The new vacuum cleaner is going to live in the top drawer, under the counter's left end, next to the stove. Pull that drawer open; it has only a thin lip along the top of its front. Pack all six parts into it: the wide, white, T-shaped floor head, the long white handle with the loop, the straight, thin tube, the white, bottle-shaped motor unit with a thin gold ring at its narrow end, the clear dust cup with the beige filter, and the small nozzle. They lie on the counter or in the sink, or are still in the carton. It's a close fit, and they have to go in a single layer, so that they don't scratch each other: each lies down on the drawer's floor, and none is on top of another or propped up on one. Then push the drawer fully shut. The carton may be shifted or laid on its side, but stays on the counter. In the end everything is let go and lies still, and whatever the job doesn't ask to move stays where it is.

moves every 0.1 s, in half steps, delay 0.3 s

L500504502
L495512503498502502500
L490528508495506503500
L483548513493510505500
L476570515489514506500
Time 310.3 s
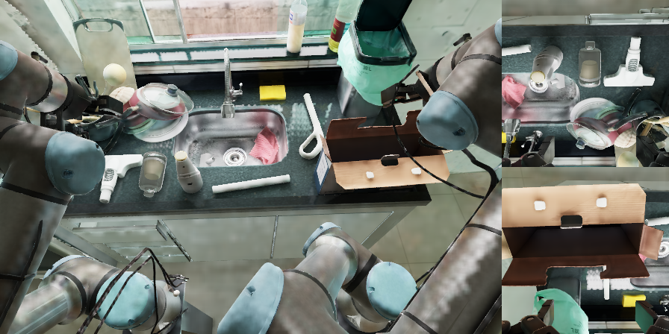C559 R586628368498588548400499497088 L410629363500588548400500498087

L467590520486518507500
L457610519484522507500
L447630517482526506500
L436646511480530506500
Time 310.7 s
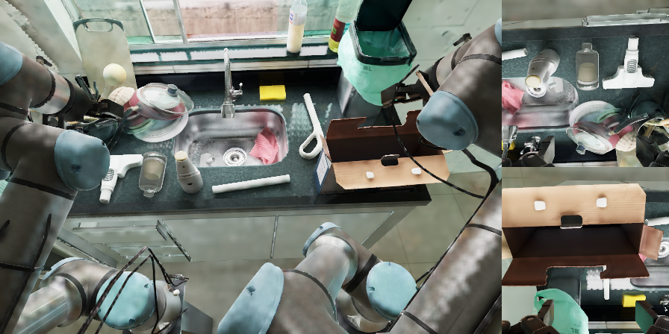C559 R586628368498588548400499497088 L407635364500589545400498503087

L426662502479534504500
L418676493480536500500
L412686479482538498500
L408694464485540495500
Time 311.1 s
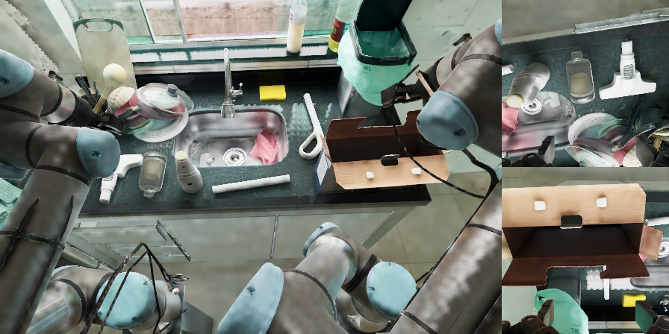C559 R586628368498588548400499497088 L402648366501592539401496512087

L407698447488540491500
L408698431490542488500
L412696416495542487500
L421692401499540484500
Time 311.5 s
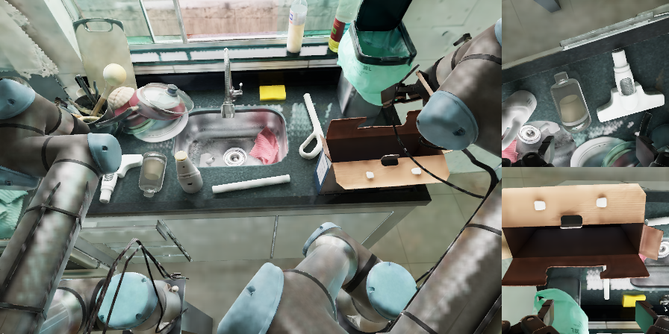C559 R586628368498588548400499497088 L390673364508595530405498530087

L430684387504540482500
L445674378510538482500
L458662370514536481500
L471648367520534482500
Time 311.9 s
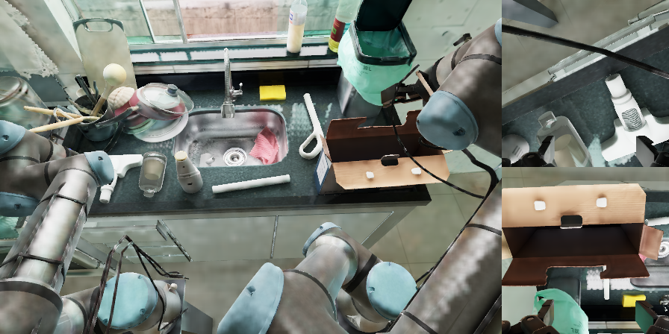C559 R586628368498588548400499497088 L381694356517595526410504544087

L485632368522530482500
L499618373526526485500
L510602379527524487500
L518586389529520490500
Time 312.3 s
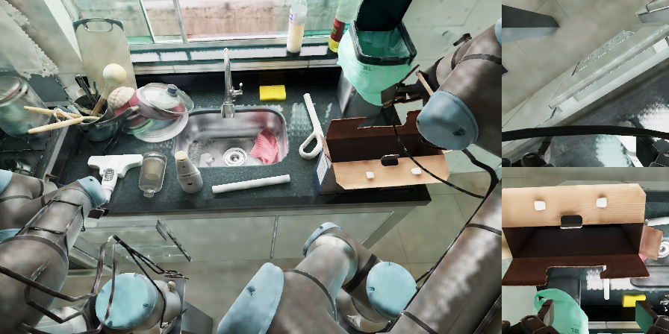C559 R586628368498588548400499497088 L375714341528592527419508558087

L524572399530518492500
L527558412528514494500
L529546424526512495500
L528536438523510497500
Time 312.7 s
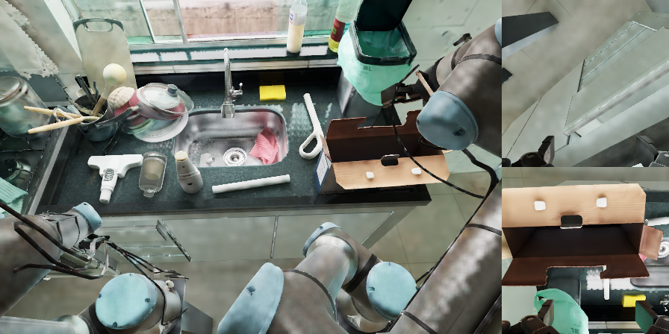C559 R586628368498588548400499497088 L375727326536587533426506567087

L523526452519508498500
L517518467515504499500
L513512478508502500500
L507506487
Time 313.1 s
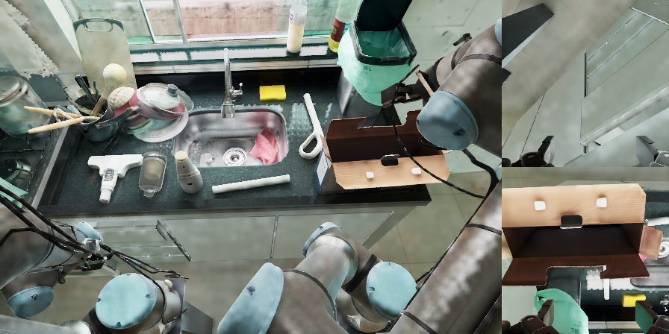C559 R586628368498588548400499497088 L378733316540582540430500571087

L503504495
hold
hold
hold
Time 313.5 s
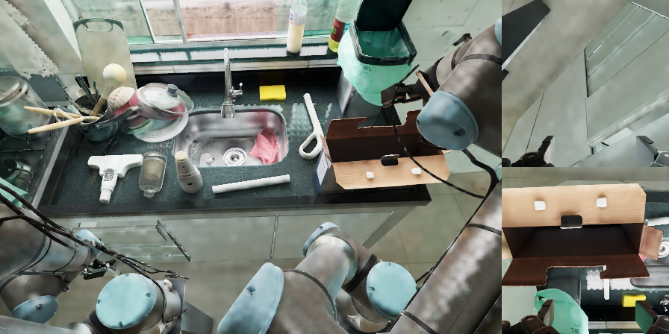C559 R586628368498588548400499497088 L380735313541580543431497572087

hold
L498508508507508504500
L495518513512514509500
L493526521517520514500
L491532525521524517500
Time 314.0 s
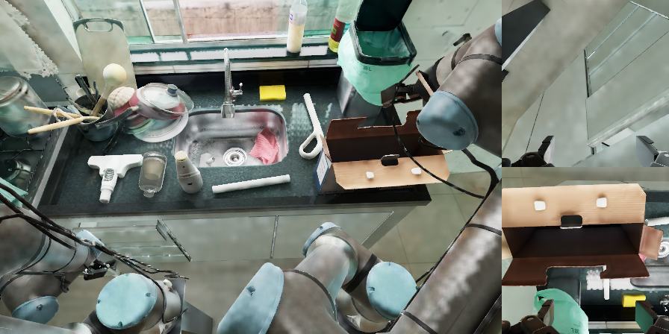C559 R586628368498588548400499497088 L380735313541580543431496572087

L490536528522526519500
L489536530522528519500
L493530525519522514500
L493530525519522514500
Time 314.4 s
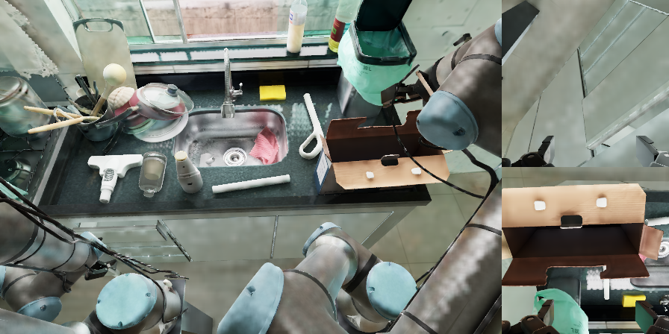C559 R586628368498588548400499497088 L379738315540579546436489576087

L493530525519522516500
L490532528521524517500
L491526523517520514500
L491528525517522514500
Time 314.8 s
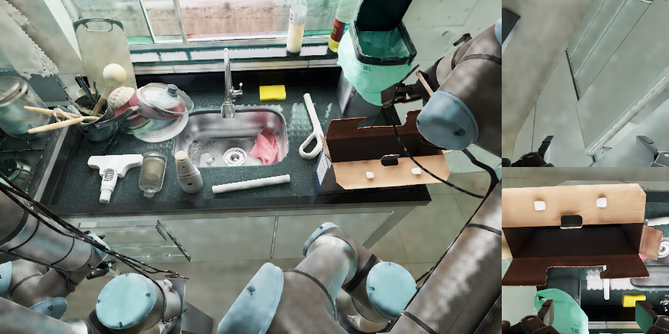C559 R586628368498588548400499497088 L378742318540578548445478581087

L491530525519524516500
L490532528521526517500
L491526523517520514500
L491528525517520514500
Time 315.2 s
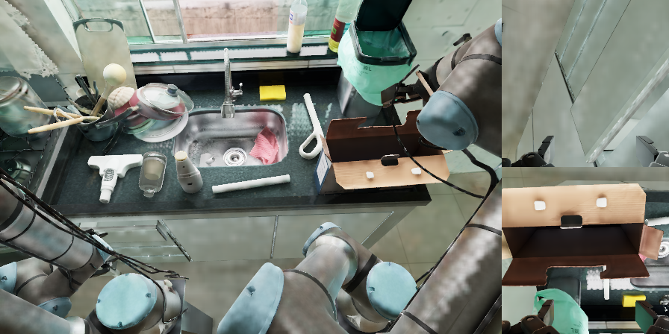C559 R586628368498588548400499497088 L377745321539577551454468583087

L491528525517520514500
L491528525517522516500
L493526523517520516500
L493526523517520514500
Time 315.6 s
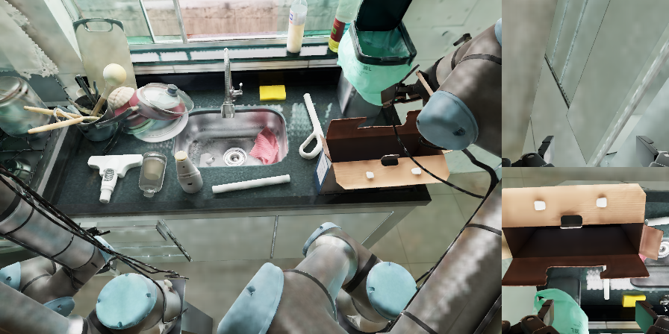C559 R586628368498588548400499497088 L376749324539575553464459584087

L493524521515518514500
L494522519514518511500
L494520519512516511500
L494518517512514511500
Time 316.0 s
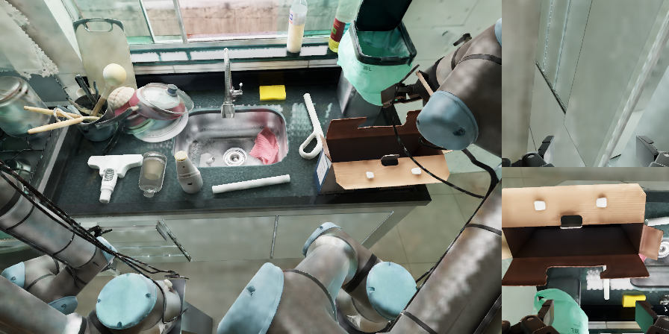C559 R586628368498588548400499497088 L375752326539574555474451583087

L495518515510514508500
L495514513509510508500
L496514511509510506500
L496512511507508506500
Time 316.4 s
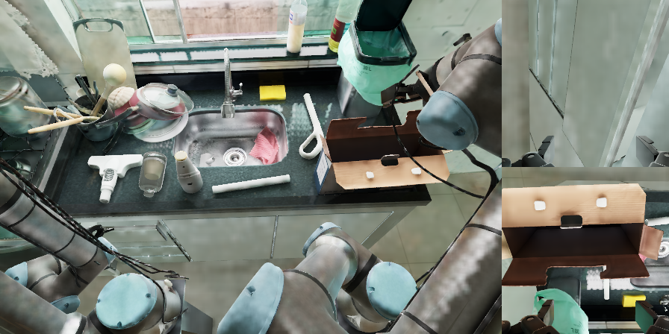C559 R586628368498588548400499497088 L375754328540572557482446582087

L496510511507508506500
L496510509507508506500
L496510509507508506500
L498508510505508505500
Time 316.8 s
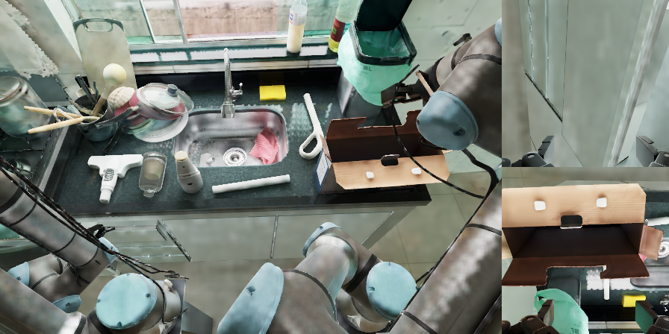C559 R586628368498588548400499497088 L374756330540571557487442581087

L498508508505506505500
L498506508505506505500
L498506508505506503500
L498506508503506503500
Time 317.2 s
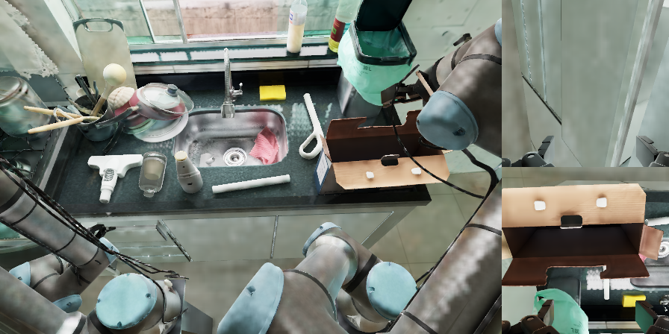C559 R586628368498588548400499497088 L374757331540571558491440579087

L496506507503504503500
L497508505503504503500
L499508506503504503500
L499506506503506503500
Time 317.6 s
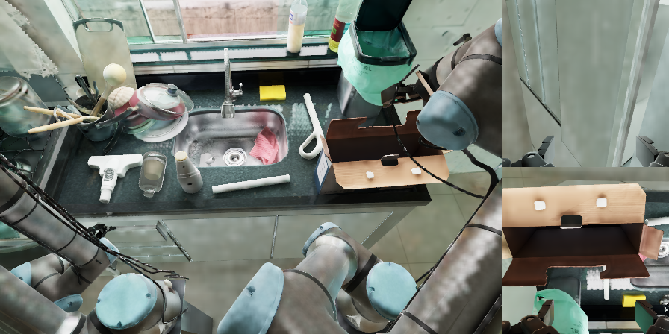C559 R586628368498588548400499497088 L373758331540570559494438578087

L498506508505506503500
L498506508503506503500
L499506506
L499504504
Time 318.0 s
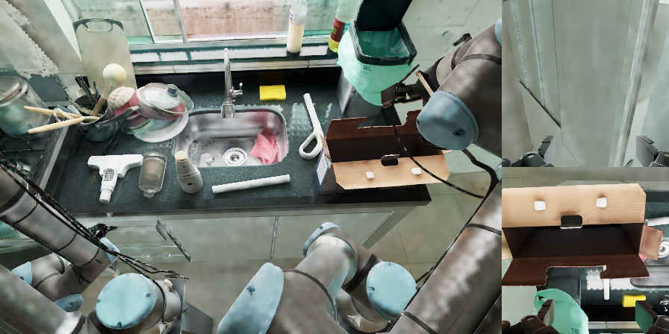C559 R586628368498588548400499497088 L373759332541570559496437578087

hold
hold
hold
hold
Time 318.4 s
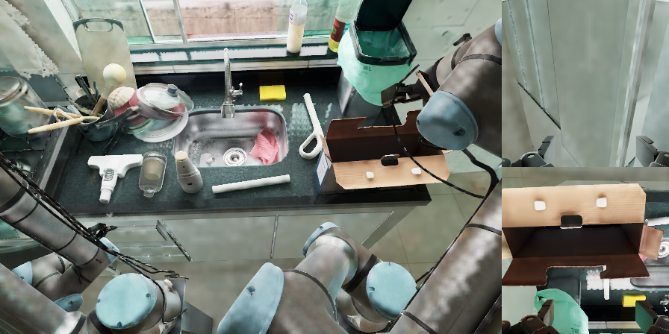C559 R586628368498588548400499497088 L373759332541569559498436577087

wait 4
L499504504
L499506506
L498510510
L497512512
L499512512
L499512512
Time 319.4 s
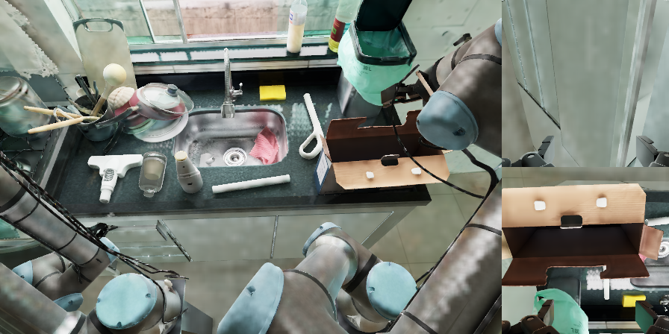C559 R586628368498588548400499497088 L373760333541569559498436577087

L500512510
L498510510
L498510508
L498510508
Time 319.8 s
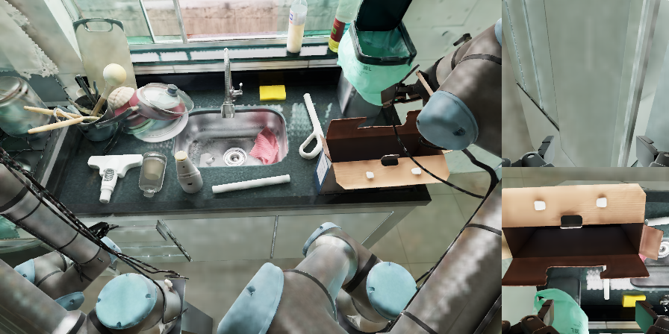C559 R586628368498588548400499497088 L373762334541569559498436577087

L498510508
L498510508
L499510504
L500508500
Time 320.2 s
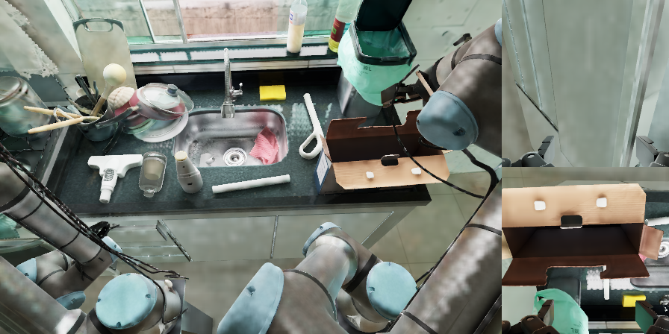C559 R586628368498588548400499497088 L373763335541569559498436577087

L499506494
L500504490
L499504487
L499502484
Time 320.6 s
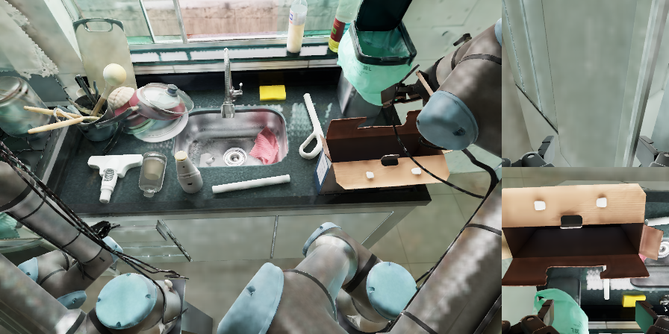C559 R586628368498588548400499497088 L373764336542569559498436577087

L502502474
L501502465
L501502457498498502500
L502502453
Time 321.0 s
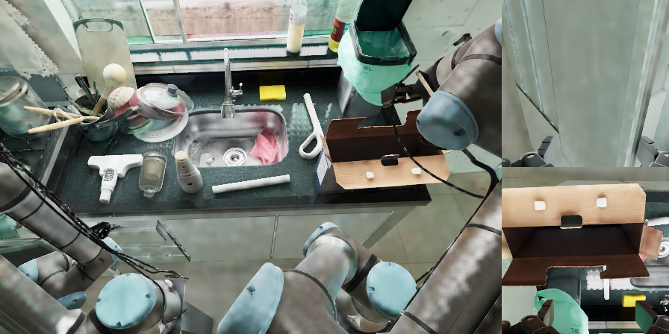C559 R586628368498588548400499497088 L373764335541569559498436577087

L501502449494498501500
L501500447490500500500
L502500445488500499500
L501500455490500500500
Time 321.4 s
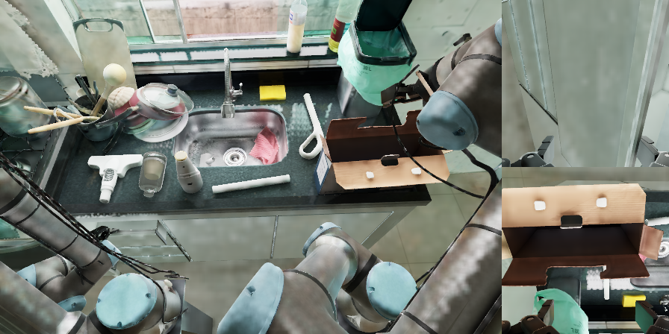C559 R586628368498588548400499497088 L373764331541570559498436577087

L501500455490500500500
L501500455490500500500
L502498453488500499500
L501498449486500499500
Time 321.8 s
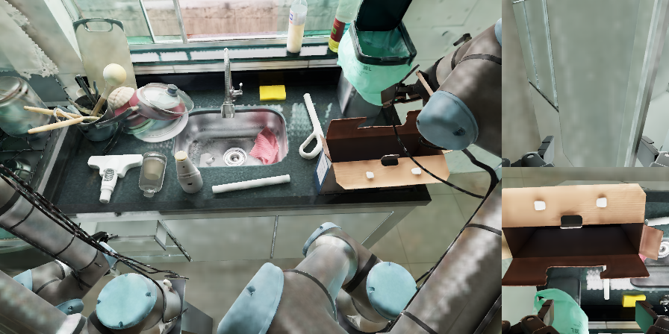C559 R586628368498588548400499497088 L373764325541572556498439579087

L501498447486500499500
L501498447485500501500
L500498451487500501500
L500498451487500501500
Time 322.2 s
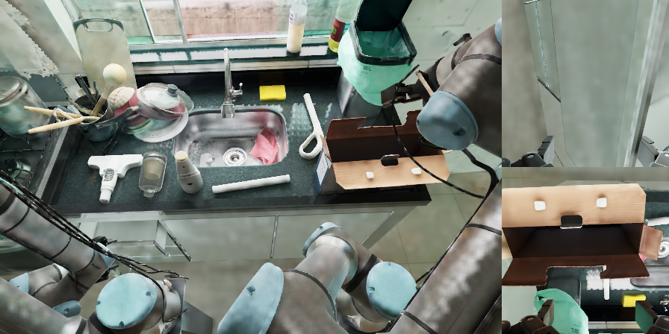C559 R586628368498588548400499497088 L373764320541574553498442582087

L501498449488498499500
L501498449486498499500
L501498447486498499500
L501498447485500501500
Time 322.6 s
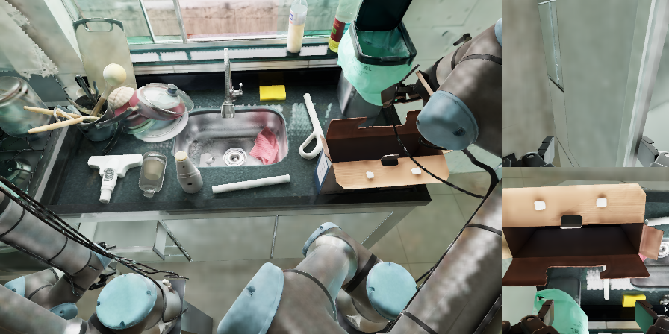C559 R586628368498588548400499497088 L373763314541577549498447585087

L502498445485500501500
L502496445485500501500
L501496447486500499500
L503498447488500499500
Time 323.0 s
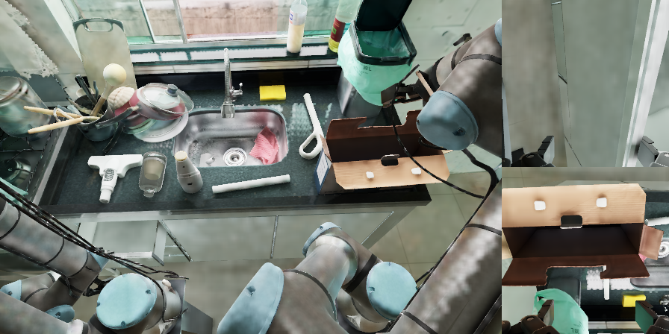C559 R586628368498588548400499497088 L374763309541579545498452587087

L503498447490500500500
L501498447490500500500
L501498447492500500500
L501498447492500500500
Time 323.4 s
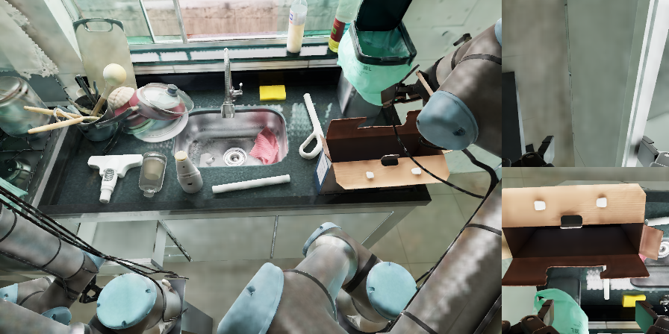C559 R586628368498588548400499497088 L374763302542581540498456590087

L501498447492500500500
L501498447492500500500
L501498447492500500500
L503498447492500500500
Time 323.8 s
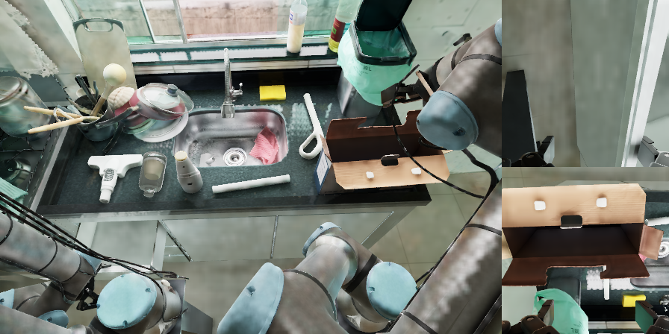C559 R586628368498588548400499497088 L374763296542583538498460591087

L503500447492500500500
L503500447490500500500
L503500447490500500500
L502498445490500500500
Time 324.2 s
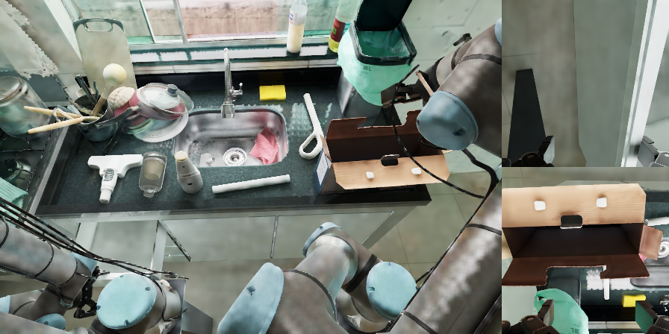C559 R586628368498588548400499497088 L374762291542584535498463593087

L501498447492500500500
L501498447492498500500
L500498451492498500500
L500498451492498500500
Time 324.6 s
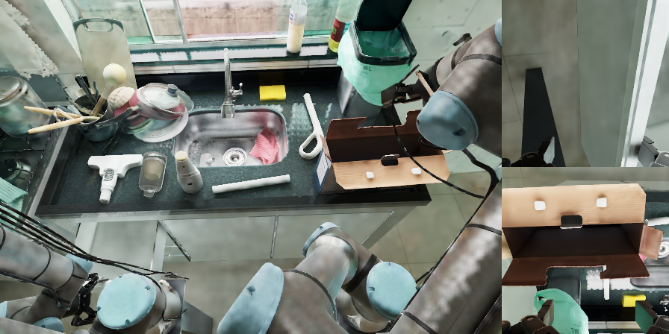C559 R586628368498588548400499497088 L374762284542585531498467594087

L500498451492500500500
L500500451492500500500
L501500449492500500500
L500500453494500501500
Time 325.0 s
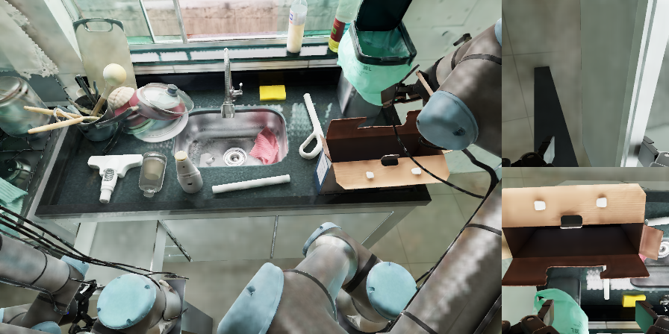C559 R586628368498588548400499497088 L375762279542586529497469595087

L499498455494500501500
L501498459
L499498465
L500498471
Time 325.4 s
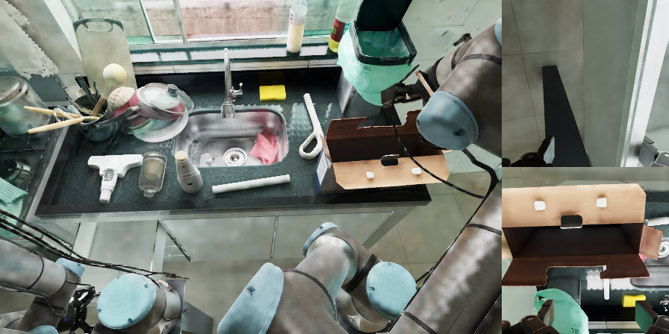C559 R586628368498588548400499497088 L375762273542587526497472596087

L499500477
L500500480
L499500485
L498500489
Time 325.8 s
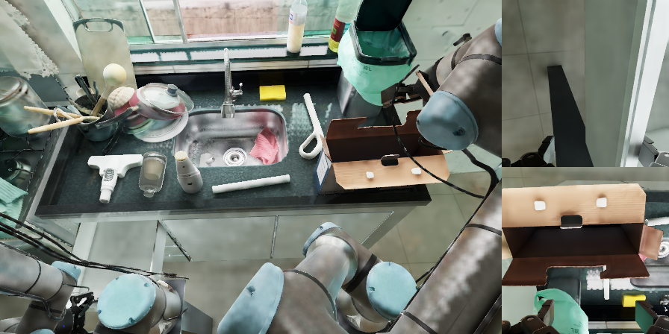C559 R586628368498588548400499497088 L375762269542587525498474596087

L500500492
L499500496
L499490504
L499482514
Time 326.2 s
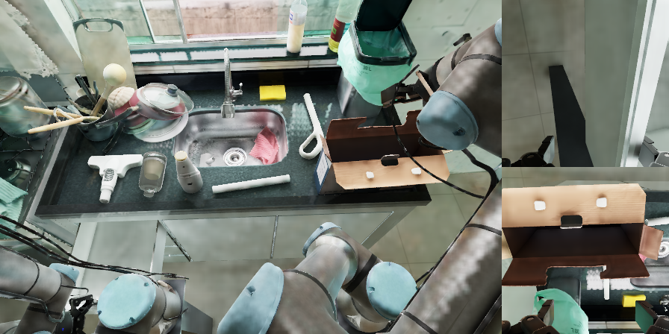C559 R586628368498588548400499497088 L375762267542587525498474596087

L498474520
L499466524
L501462525498500500500
L501458523
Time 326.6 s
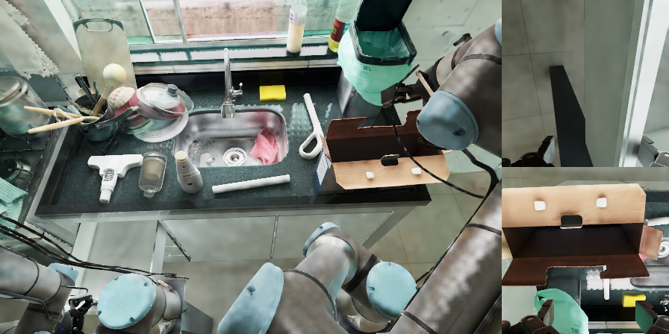C559 R586628368498588548400499497088 L375761267542588525498474597087

L502466519
L502464517
L502462517
L501458516498500500500
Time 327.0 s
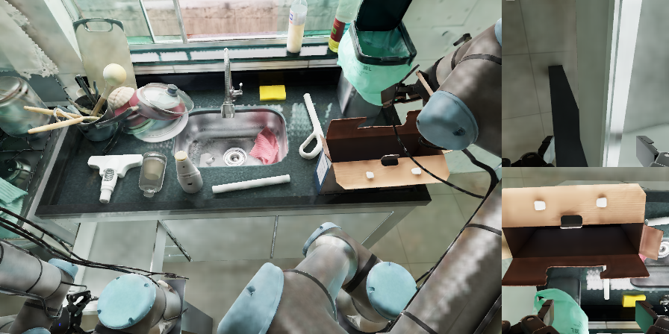C559 R586628368498588548400499497088 L374757270542588524498475597087

L501466515
L501474513
L500484508
L499492506
